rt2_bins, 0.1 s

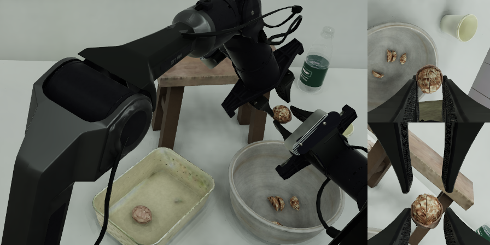R 322 -95 203, 93 33 -18, 38 -73 57, 31. L 333 -68 233, 16 -55 -82, 39 -73 57, 28. Camera -234 214 718, 72 -17 -68, -12 -98 13

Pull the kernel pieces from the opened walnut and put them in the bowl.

0 128 128 128 128 128 128 208 129 127 125 130 127 127 187
